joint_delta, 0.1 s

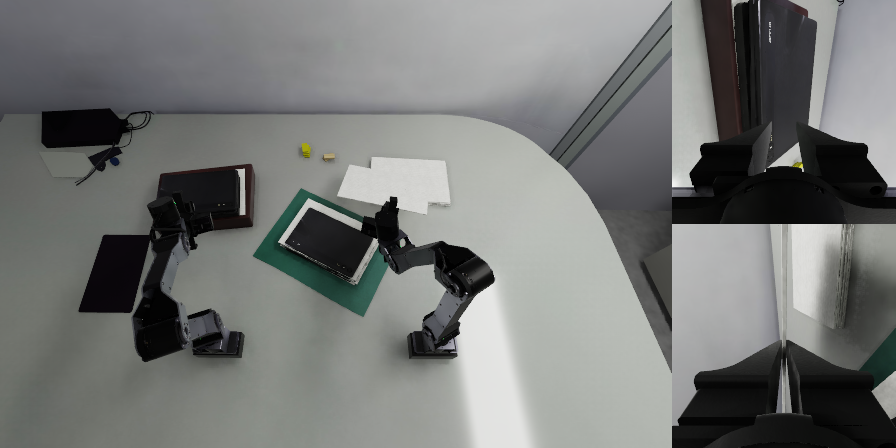R joints 29 96 28 45 32 -75, 387 -183 146, 94 -9 -32, -31 7 -95, 3. L joints 20 70 34 0 8 96, 344 387 173, 80 13 -58, 57 10 81, 27. Camera -198 -16 1028, 50 -1 -86, 0 -100 1

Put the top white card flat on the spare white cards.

R336563544543319424497 L500500500500500500501
